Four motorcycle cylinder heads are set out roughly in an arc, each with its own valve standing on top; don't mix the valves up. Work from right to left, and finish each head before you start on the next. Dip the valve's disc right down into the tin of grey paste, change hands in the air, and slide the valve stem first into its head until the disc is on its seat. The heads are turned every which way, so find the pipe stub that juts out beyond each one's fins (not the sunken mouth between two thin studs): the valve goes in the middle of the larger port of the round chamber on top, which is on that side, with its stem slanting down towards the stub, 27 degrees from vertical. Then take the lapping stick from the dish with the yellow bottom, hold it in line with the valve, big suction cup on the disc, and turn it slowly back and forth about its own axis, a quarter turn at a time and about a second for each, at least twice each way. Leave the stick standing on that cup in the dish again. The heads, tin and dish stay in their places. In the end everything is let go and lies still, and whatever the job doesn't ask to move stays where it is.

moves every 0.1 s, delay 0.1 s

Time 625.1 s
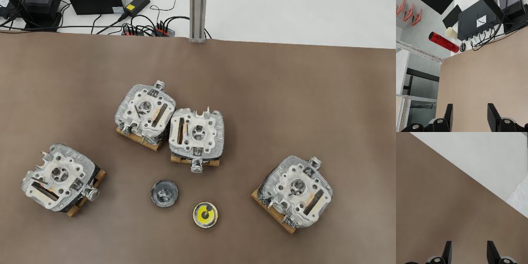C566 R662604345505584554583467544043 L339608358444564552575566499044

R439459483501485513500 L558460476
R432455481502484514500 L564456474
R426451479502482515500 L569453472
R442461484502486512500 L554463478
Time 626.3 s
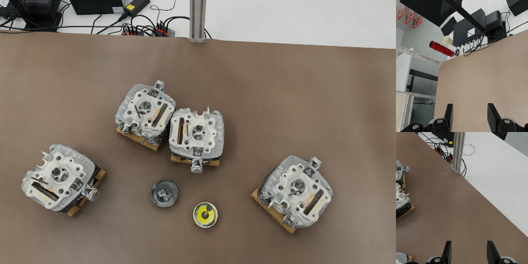C566 R620577334458575551568489572043 L378581342444564552575566499044

R494494497501497502500 L507495497
R497497499 L504497498
R499498500 L502498499
hold
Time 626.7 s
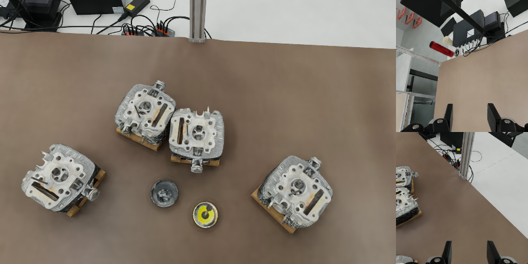C566 R618576333455574550567490574043 L380580342444564552575566499044

hold
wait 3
L503502502
L513508506499503499500
L529516512498507497500
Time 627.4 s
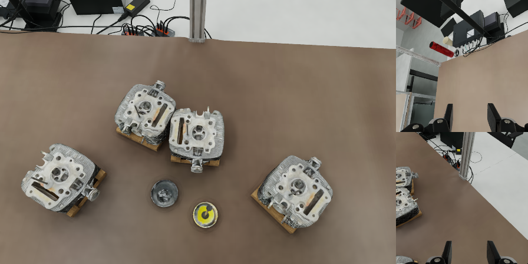C566 R618576333455574551567490574043 L380580342444564552575566499044

L550526518497511495500
L573537523495516493500
L595548525494520491500
L616559525493525489500
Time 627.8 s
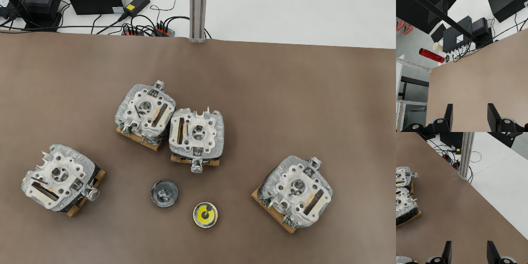C566 R618576334455574551567490574043 L393586346452568555577563489044

L595548518494520491500
L610555514493523489500
L625561507492526488500
L602550504494521490500
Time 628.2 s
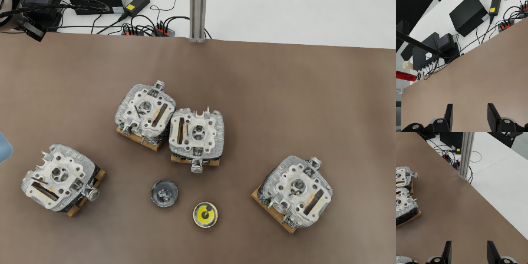C566 R618576333455574551567490574043 L419599351469575559578555471044

L621558497493526488500
L637565486492529486500
L612553486493524489500
L629560475492528486500
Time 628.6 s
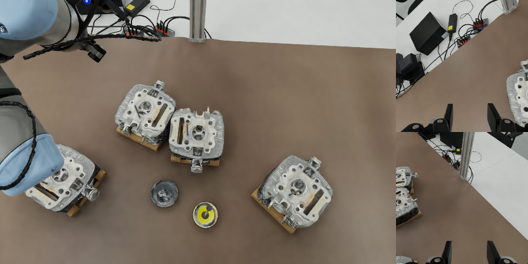C566 R618576333455574551567490574043 L444612350487580559576546454044

L595544478494520490500
L614551466493525487500
L630557451492529485500
L608547457493524488500
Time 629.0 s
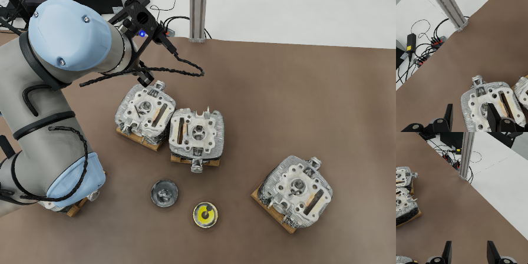C566 R618576333455574551567490574043 L475626343510583554568534435044

L621551442493527486500
L589537455494520489500
L601541440494523487500
L610543425493526485500
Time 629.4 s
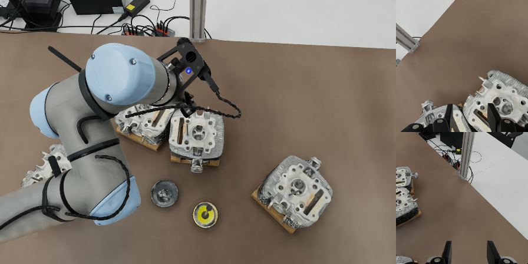C566 R618576333455574551567490574043 L501637331529584545556524421044

L590534436494522487500
L596535423494524486500
L596533415494525485500
L575525431495520488500
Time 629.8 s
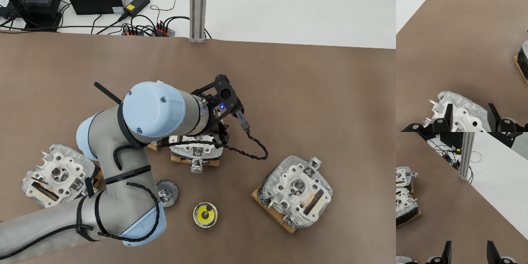C566 R618576333455574551567490574043 L525646314547582534541514410044

L575524423495521487500
L571521420495520486500
L568520417495520486500
L562517420495519487500
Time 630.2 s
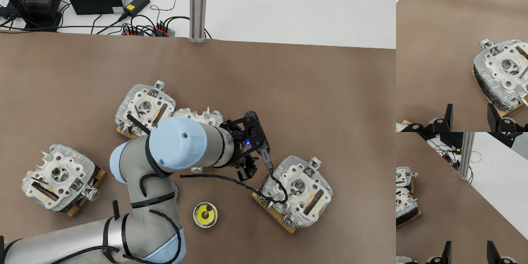C566 R618576333455574551567490574043 L541651298559578523528507404044

L551513431496516489500
L537509448497512492500
L523505466498508494500
L513503480499505497500
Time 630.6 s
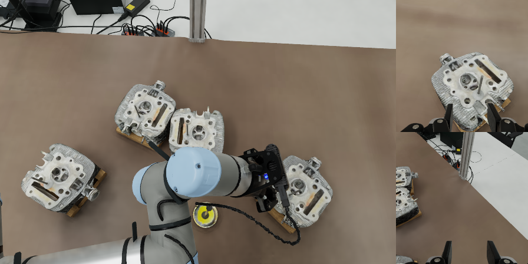C566 R618576333455574551567490574043 L554654280569572510514501401044

L507502489499502498500
L503501495
L502501497
hold
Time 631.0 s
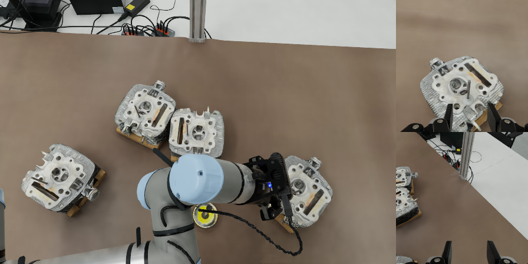C566 R618576333455574551567490574043 L556655277570571509512500401044

hold
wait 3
L505505501
L519516503
L536531505
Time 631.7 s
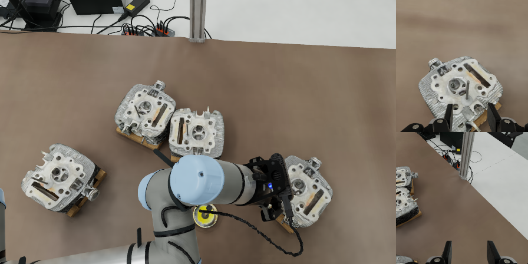C566 R618576333455574551567490574043 L557655277570571508512500401044

L550543507
L554547506
L547541505
L533529503
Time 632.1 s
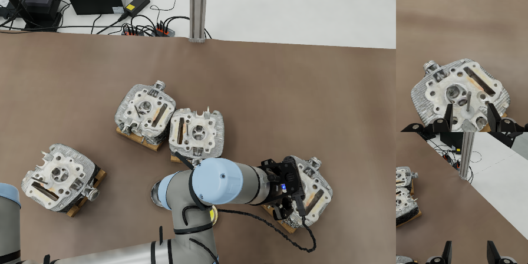C566 R618576333455574551567490574043 L568665278570571508512500401044

L520518502
L510509501
L505505501
L502502501
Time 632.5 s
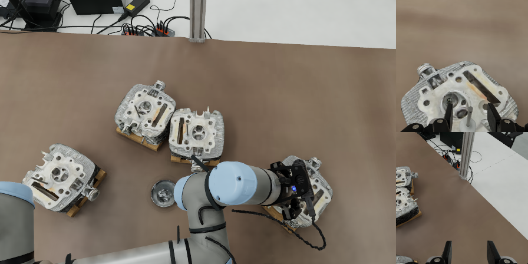C566 R618576333455574551567490574043 L573670278570571508512500401044

hold
hold
hold
hold
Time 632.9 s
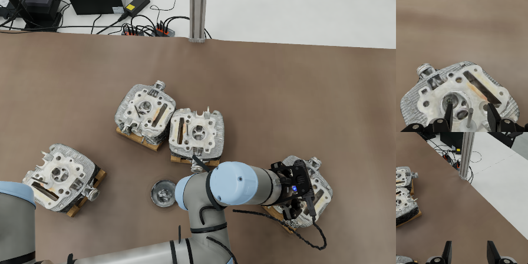C566 R618576333455574551567490574043 L573670279570571508512500401044

L500499500500500500460
L500499500500500500460
L500499500500501500460
hold
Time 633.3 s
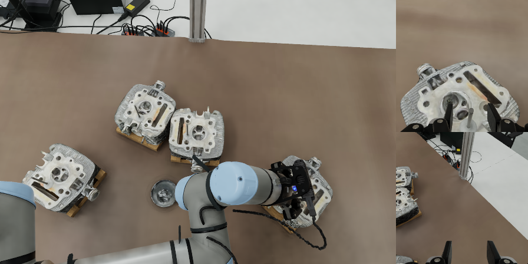C566 R618576333455574551567490574043 L573670279570571509512500401031

L499499500500500500470
L499499500500500500485
L499500501500500500495
L499501501500500500495
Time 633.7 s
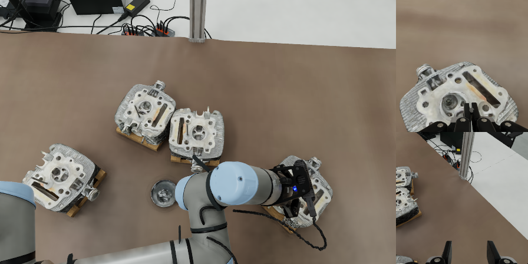C566 R618576333455574551567490574043 L573670278570571508512500401006

L499491501500500500495
L499480501
L482469501500499501495
L463462502500498502495
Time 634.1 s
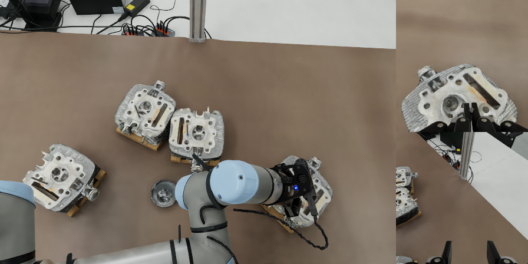C566 R618576333455574551567490574043 L573666279570570508512500401006

L446459503500497503495
L435457504499497503495
L429456504499497504495
L426456504499497504495
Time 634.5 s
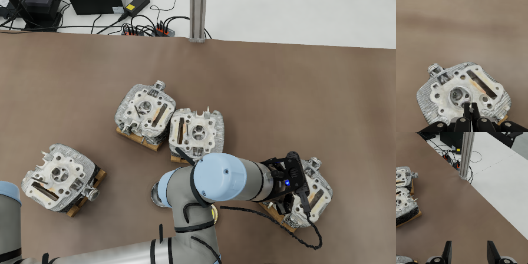C566 R618576333455574551567490574043 L563657279569572509514500401006

L425455504499497504495
L425455504499496504495
L425455504499496504495
L425455504500496503495
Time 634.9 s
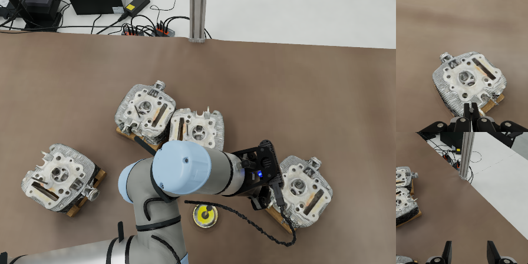C566 R618576333455574551567490574043 L543645281566574511517500401006

L424455504500496503495
L424455503500496503495
L442466502499497503495
L460477501
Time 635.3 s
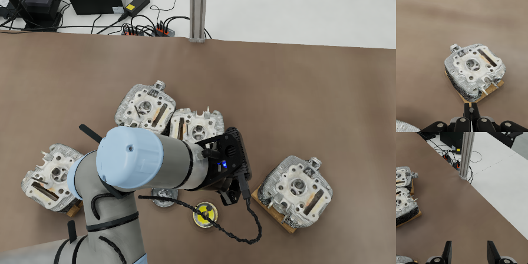C566 R618576333455574551567490574043 L526634282564576513520500402006

L477488501
L488495500
L494499500
L498500500
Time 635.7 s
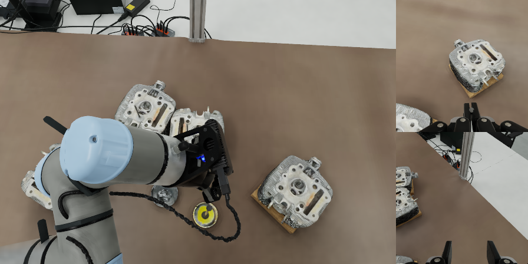C566 R618576333455574551567490574043 L520630282563577513521500402006

hold
L501501500
L502501500
L502501500
L502501500
L502501500
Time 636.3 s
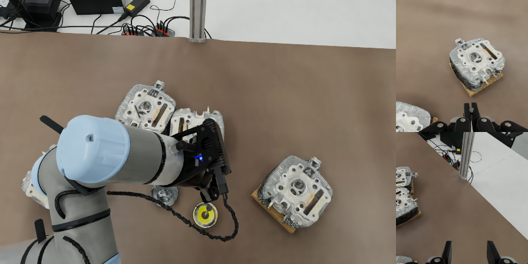C566 R618576333455574551567490574043 L519631282562577513521499402006

hold
hold
hold
hold
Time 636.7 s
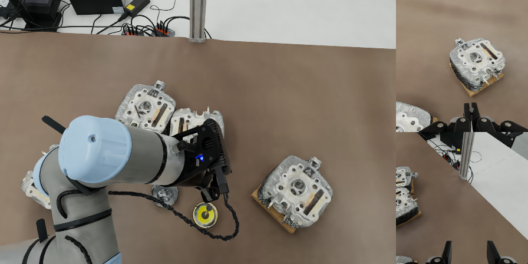C566 R618576333455574551567490574043 L520631282563577513521500402006

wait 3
L497506501
L491524503
L480550506
L464580509
L446605510
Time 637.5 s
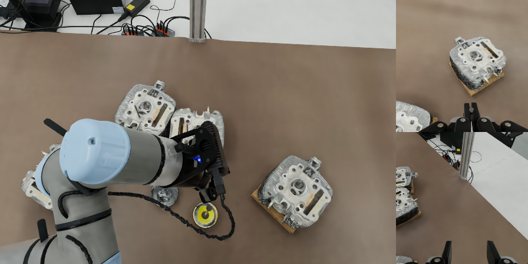C566 R618576333455574551567490574043 L518637283563577513521500402006

L452588508
L439597506
L428599503
L418601500
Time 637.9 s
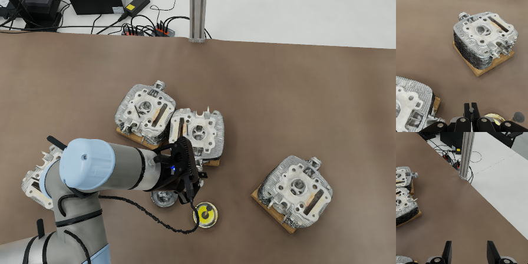C566 R618576333455574551567490574043 L505660285563577513521500402006

L432579499
L435569498
L448551497
L463535498
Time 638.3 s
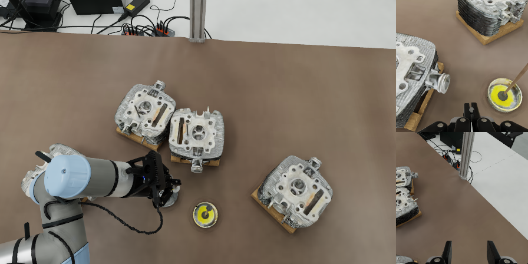C566 R618576333455574551567490574043 L490678285563577513521500402006

L476523499
L486513499
L492507500
L495504500
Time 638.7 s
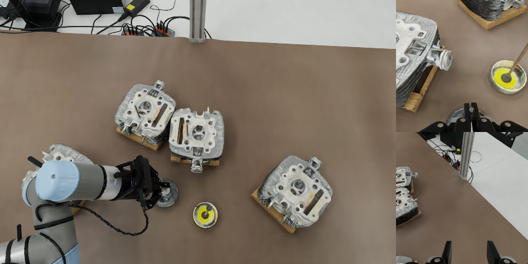C566 R618576333455574551567490574043 L484684285563577513521500402006

L496503500
L497502500
L498502500
hold
